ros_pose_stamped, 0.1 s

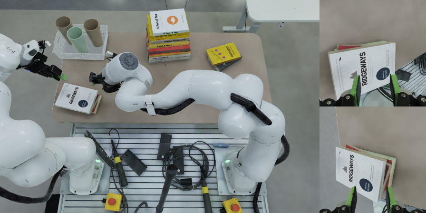R 321 305 185, 20 53 -83, -8 -83 -55, 46. L 358 490 190, 0 -53 -85, -22 -83 51, 45. Camera -215 16 1171, 40 0 -92, 0 -100 0
right_pose: {position: {x: 0.3209, y: 0.3048, z: 0.1853}, orientation: {x: -0.953, y: 0.069, z: -0.083, w: 0.282}}
right_gripper: {position: 0.0460}
left_pose: {position: {x: 0.3576, y: 0.4898, z: 0.1899}, orientation: {x: 0.956, y: -0.109, z: 0.031, w: 0.272}}
left_gripper: {position: 0.0454}

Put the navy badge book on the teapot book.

right_pose: {position: {x: 0.3097, y: 0.3224, z: 0.1779}, orientation: {x: -0.952, y: 0.078, z: -0.085, w: 0.283}}
right_gripper: {position: 0.0463}
left_pose: {position: {x: 0.3472, y: 0.5065, z: 0.1832}, orientation: {x: 0.955, y: -0.113, z: 0.029, w: 0.271}}
left_gripper: {position: 0.0461}
